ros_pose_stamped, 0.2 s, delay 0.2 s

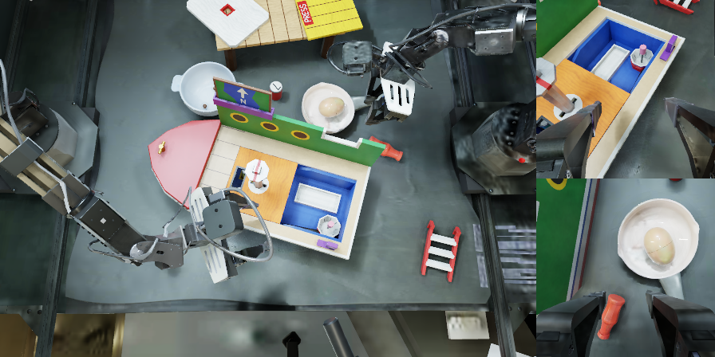R 52 -184 101, -13 30 -94, 98 -10 -17, 41. L -178 31 114, 26 -81 -53, -95 -31 0, 62. Camera -313 20 825, 30 -1 -95, 0 -100 1
right_pose: {position: {x: 0.0520, y: -0.1837, z: 0.1013}, orientation: {x: -0.740, y: -0.652, z: -0.052, w: 0.159}}
right_gripper: {position: 0.0410}
left_pose: {position: {x: -0.1784, y: 0.0306, z: 0.1145}, orientation: {x: 0.709, y: -0.513, z: 0.390, w: 0.286}}
left_gripper: {position: 0.0622}

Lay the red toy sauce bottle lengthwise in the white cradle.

right_pose: {position: {x: 0.0293, y: -0.2187, z: 0.0724}, orientation: {x: -0.810, y: -0.556, z: -0.018, w: 0.186}}
right_gripper: {position: 0.0397}
left_pose: {position: {x: -0.1781, y: 0.0307, z: 0.1143}, orientation: {x: 0.709, y: -0.514, z: 0.390, w: 0.286}}
left_gripper: {position: 0.0628}
